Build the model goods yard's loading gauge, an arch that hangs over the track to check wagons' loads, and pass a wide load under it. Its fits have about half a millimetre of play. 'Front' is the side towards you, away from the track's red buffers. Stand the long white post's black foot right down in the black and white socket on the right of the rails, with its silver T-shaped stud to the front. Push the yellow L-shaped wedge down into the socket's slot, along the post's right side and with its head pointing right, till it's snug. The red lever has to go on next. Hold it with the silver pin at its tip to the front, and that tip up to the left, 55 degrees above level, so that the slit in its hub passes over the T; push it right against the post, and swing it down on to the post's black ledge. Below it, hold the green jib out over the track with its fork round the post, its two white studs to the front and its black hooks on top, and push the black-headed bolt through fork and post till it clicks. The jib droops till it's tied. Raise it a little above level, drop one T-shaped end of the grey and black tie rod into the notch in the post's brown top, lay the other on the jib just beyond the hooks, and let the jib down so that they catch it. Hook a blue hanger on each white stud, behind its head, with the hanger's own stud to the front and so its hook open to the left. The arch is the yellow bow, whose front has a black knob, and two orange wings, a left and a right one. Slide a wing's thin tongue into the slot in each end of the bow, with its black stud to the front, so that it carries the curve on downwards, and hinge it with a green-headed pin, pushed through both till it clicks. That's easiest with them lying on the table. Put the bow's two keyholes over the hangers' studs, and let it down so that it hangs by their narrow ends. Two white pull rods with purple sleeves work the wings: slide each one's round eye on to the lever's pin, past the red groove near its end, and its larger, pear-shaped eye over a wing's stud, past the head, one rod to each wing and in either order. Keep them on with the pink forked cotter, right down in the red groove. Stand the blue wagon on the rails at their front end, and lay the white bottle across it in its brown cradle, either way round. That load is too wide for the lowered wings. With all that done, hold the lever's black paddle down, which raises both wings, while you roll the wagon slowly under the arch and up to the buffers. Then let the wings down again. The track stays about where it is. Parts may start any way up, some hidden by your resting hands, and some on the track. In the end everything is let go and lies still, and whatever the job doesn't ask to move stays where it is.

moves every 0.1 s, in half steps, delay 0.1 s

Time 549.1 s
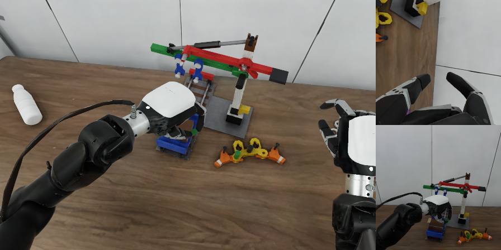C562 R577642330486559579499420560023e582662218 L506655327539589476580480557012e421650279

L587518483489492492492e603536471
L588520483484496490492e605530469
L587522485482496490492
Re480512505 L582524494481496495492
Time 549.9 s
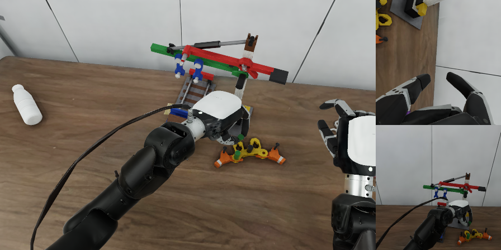C562 R577642330486559579499420560023e578664218 L535664328549579464572486568012e453653273

L576522497479500495492
L552510497487502496492
L540512496492502497492
Re486508504 L536516499492502497492
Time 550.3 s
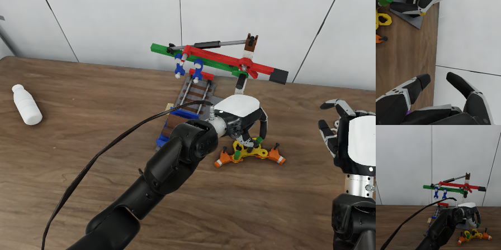C562 R577642330486559579499420560023e578665218 L544668328551574457571492570012e463650271

Re486508504 L534518495490502497492
L529514494492502499492e531486491
L525510494e527488492
L521504493
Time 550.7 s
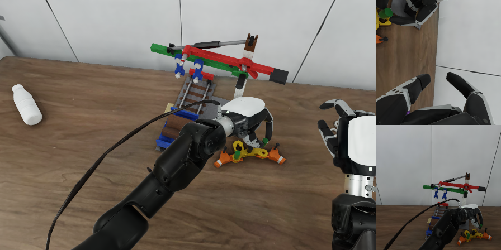C562 R577642330486559579499420560023e576665219 L549672328552572453571495570012e468647271

L513506494498502498492
L512508496
L511512494
L513514492
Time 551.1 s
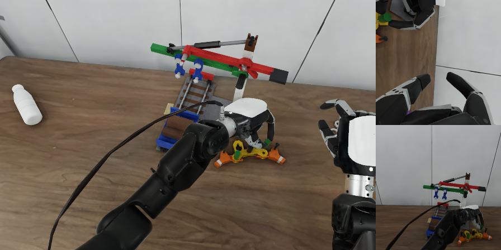C562 R577642330486559579499420560023e576665219 L550674328552571453570496571012e469647271

L511510492498502498492
L509506493
L507500493
L509496493
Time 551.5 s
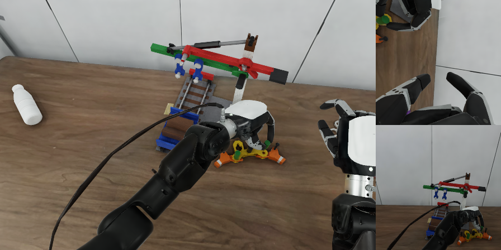C562 R577642330486559579499420560023e576665219 L551676328552571452570496571012e470647270

L509496493
L509498493
L507498495
hold
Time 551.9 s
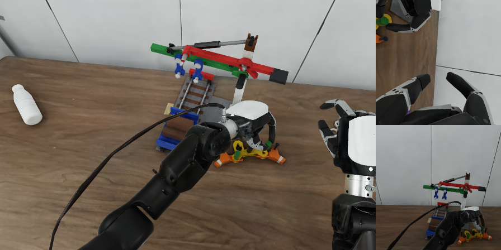C562 R577642330486559579499420560023e576665219 L552676328552571452571496570012e470646270

hold
hold
L498504500
L496510501500500498492
L496512501
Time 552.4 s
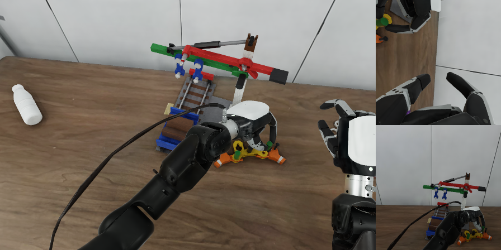C562 R577642330486559579499420560023e576665219 L552675328552571452571495570012e470647270

L494514501
L494518501500498498492
L496512501
L496510499
